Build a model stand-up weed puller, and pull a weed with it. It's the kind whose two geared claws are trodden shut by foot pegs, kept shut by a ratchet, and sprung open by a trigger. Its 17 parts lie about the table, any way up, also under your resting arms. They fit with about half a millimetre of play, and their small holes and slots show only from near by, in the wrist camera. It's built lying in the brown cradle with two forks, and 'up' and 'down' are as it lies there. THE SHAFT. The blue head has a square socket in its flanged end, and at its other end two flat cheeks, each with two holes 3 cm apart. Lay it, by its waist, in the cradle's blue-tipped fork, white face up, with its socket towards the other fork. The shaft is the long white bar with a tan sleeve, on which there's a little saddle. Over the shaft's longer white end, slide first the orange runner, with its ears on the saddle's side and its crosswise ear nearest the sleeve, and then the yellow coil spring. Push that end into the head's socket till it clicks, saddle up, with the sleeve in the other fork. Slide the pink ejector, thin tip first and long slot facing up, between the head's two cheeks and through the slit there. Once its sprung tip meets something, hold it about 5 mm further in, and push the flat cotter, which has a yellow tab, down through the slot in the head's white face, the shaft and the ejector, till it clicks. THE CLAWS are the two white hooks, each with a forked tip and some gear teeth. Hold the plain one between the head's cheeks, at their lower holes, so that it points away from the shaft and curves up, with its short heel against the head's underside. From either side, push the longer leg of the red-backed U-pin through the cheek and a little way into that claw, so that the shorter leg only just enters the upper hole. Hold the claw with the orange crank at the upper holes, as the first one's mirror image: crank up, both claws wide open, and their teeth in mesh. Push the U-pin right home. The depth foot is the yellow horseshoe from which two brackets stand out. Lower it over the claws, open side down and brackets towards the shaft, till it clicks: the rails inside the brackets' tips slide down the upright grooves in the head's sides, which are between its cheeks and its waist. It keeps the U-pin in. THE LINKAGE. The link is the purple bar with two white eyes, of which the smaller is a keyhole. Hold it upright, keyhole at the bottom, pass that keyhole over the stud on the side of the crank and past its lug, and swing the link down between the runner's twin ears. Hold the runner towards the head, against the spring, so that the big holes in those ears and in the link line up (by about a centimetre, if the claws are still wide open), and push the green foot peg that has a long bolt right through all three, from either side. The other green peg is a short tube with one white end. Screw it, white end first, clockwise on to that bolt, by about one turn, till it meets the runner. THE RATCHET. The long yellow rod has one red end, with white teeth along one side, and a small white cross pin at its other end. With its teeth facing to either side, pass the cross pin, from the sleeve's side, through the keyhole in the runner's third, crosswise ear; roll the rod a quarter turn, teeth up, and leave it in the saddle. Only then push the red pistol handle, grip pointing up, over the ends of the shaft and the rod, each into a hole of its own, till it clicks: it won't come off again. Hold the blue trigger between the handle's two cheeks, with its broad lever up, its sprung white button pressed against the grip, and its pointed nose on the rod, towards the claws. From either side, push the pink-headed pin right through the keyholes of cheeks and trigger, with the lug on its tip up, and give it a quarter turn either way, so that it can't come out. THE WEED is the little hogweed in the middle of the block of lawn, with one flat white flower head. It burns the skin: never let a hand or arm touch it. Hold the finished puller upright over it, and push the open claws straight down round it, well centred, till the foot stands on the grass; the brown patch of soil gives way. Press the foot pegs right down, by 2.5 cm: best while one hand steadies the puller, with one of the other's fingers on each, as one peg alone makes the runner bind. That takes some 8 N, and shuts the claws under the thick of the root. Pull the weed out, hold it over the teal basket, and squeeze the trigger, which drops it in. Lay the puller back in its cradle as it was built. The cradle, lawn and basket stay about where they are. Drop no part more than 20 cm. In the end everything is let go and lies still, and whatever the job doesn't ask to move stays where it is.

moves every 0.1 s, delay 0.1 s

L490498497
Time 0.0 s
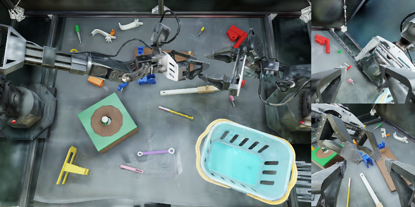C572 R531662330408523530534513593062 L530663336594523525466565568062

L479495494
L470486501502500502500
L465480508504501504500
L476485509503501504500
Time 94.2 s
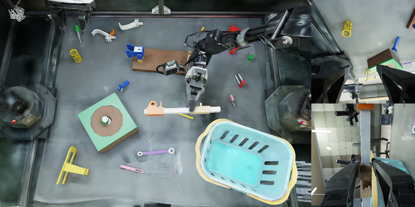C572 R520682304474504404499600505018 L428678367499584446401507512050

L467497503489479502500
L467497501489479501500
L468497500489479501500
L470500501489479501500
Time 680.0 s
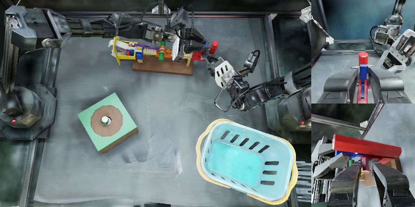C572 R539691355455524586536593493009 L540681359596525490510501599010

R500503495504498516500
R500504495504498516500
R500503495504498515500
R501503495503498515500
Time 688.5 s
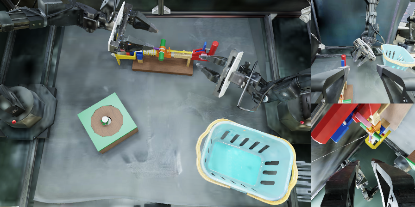C572 R532683344420526554475568431019 L495653347595518475524507597051

R471491499479493499500 L468485484499504499500
R476486501479494497500 L469484484500505498500
R480483502480494495500 L470485485500505498500
R485474509484496496500 L470488484500505499500
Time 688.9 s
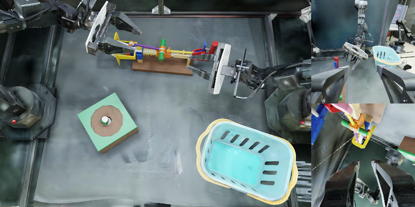C572 R525682343418543538485548413019 L484646340594515469530506595051

R490467516488498498500 L470489482501505500500
R498485506490498494500 L471491482501504500500
R504507493490496489500 L471492482500504500500
R502510492493496491500 L481497489
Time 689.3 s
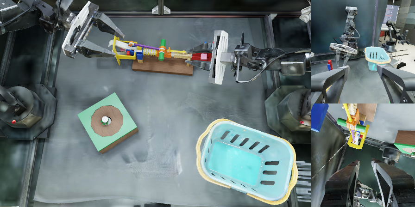C572 R524678344421555526492534406019 L473640333592514464536502593051

R499489506495500497518 L481500489499503501500
R497471518496503500518 L478502484500504503500
R499470523493504494509 L473501480501504503500
R501475521491503488500 L471501479500504503500
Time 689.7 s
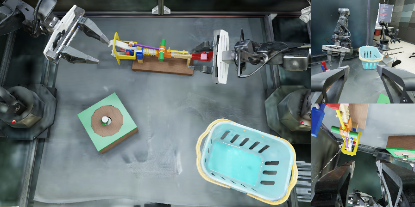C572 R526677343425564520497527404035 L464637326590516459541499591051

R495485518491501484500 L472505479500504504500
R489492518491501482500 L474509479500504505500
R484498519492501481500 L475511479500504505500
R484500520492502481500 L475512478500504505500
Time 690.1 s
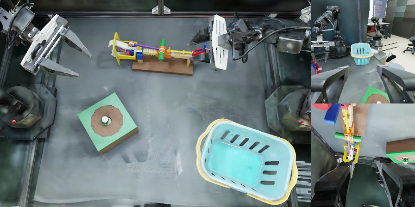C572 R525673348440579512502516401036 L453637316587520455547496588051

R487500522494503482500 L475515479499503507500
R489501522494504482500 L476517478499503508500
R492499520496504487500 L483514485498502506500
R494499521497505487500 L493509495497500504500
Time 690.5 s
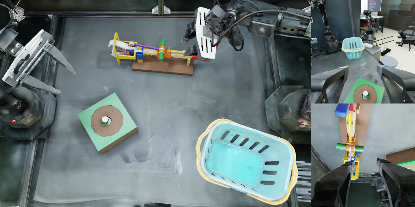C572 R521675352461592505504507400036 L443641306583527452551495586051

R495499523497507484500 L500505502496499502500
R497501525497508482500 L502504505496499502500
R499503525497508481500 L503503506496499502500
R500509521497508481500 L503502506496499501500
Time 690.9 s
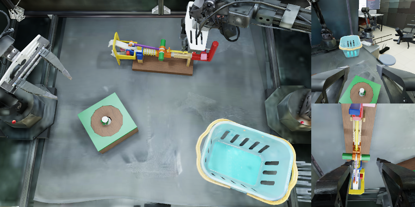C572 R520676357481598502500502400036 L442642304582529451552495585051

R501514517497507483500 L503502506496499501500
R500511513498505488500 L503502506496499501500
R499508510499504491500 L503502506496499501500
R498506508500504493500 L504502507495499502500
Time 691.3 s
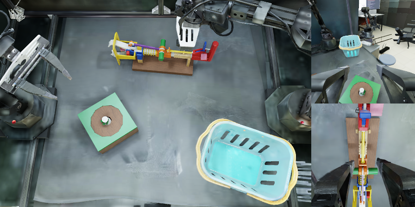C572 R520682361502600498495498400036 L442642304582529451552496585051

R498505506500503495500 L504502506495499502500
R497503505500503496500 L504502507496499501500
R496502505500503497500 L503502506496499501500
R496502504500502497500 L503502506496499501500
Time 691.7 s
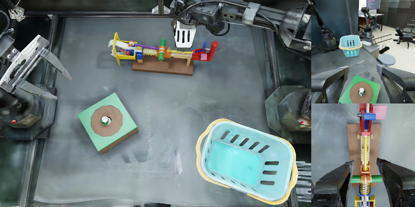C572 R521685362510599497493497400036 L442642304582529451552496585051

R496502503500502497500 L504502506496499501500
R496501503501502498500 L504502506496499501500
R496497503 L504502506496499501500
R496495503 L503502506495500501500
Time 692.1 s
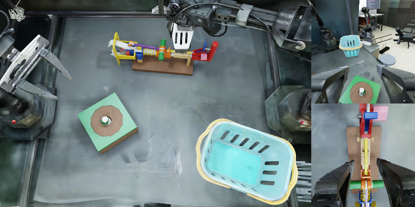C572 R521688362515599495493496400036 L442642304582529451552496585051

R496493503 L503502506495500501500
R496494504 L504502506496499501500
R495494504 L504502507496499501500
R496493503 L504502506496499501500
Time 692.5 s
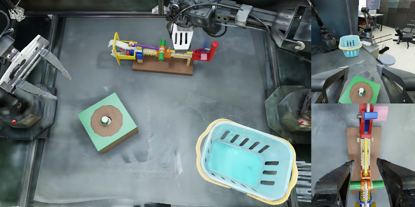C572 R521688362515599496493497400036 L441642304582529451552496585051

R495494504 L504502506496499501500
R495494504 L504502506496499501500
R495494504 L504502506496499501500
R496493504 L503502506496500501500
R496493503 L503502506496500501500
R497495502 L504502506496499502500
R497496502 L504502507496499501500
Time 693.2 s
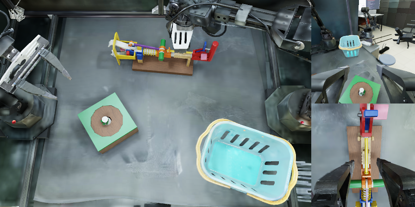C572 R520688362514599496492497400036 L441642304582529451552496585051

R497495503 L504502506496499501500
R497496502 L504502506495499501500
R498496502 L504502506495499501500
R498496502 L504501506496499501500
R498496502 L504502506496499501500
R498496502 L504502506496499501500
R498496502 L504502505496500501500
R498496502 L503502505496500501500
R498496502 L503501505496500501500
R498497502 L504502506496499501500
R498498501 L504502506496499501500
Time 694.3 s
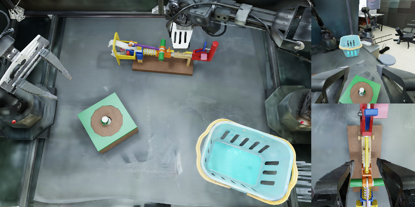C572 R520687362514599496491497400036 L442642304582529451552496585051

R499498501 L504502506496499501500
L504502506496499501500
L504502506496499501500
L503502505496500501500
R501509498 L503502505496500501500
R502518497499500499500 L504502505496500501500
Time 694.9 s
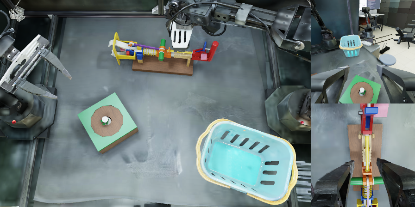C572 R520687363513599497491498400036 L442642304583529452552496586051

R504524496 L504502506496499501500
R506525494498499498500 L504502506496499501500
R505518495 L503502505496500501500
R504515496 L503502505496500501500
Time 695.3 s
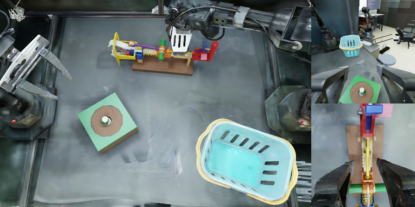C572 R520693362513599496491497400036 L442642304583529452552496585051

R505515497 L504502506496499501500
R504512496 L504502506496499501500
R504512496 L504502506496499501500
R505512496 L504502505496500501500
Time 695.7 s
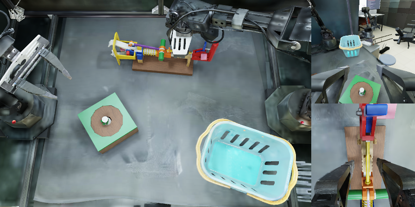C572 R520696362513599496491497400036 L442642304583529451552496585051

R505512497 L504502505496500501500
R505512497 L503502505496500501500
R505512497 L504502506496499501500
R505513497 L504502506496499501500
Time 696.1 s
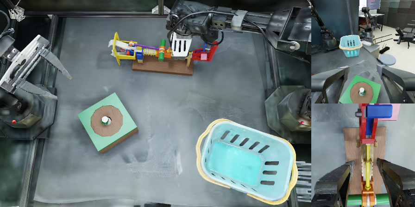C572 R521699362513599496492497400036 L442642304583529452552496585051

R505511497 L504502506496499501500
R504507497 L503502505496500501500
R504505497 L503502505496500501500
R504505497 L504502505495500502500
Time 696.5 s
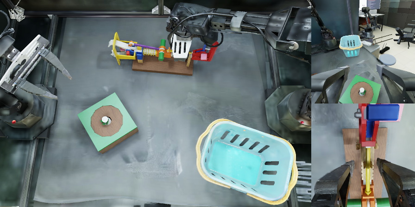C572 R521701362513599496492497400036 L442642304583529452552496585051

R504505498 L504502506496499501500
R504504498 L504502506496499501500
R504504498 L504502506496499501500
R504504497 L504502506496499501500
R504504498 L503502505496500501500
R504504498 L503502505496500501500
R504504498 L504502505496500501500
R504504498 L504501505496499501500
R504504498 L504502506496499501500
R503503499 L503502506496500501500
R502502498 L503502505496500501500
R502502498 L504502506496499502500
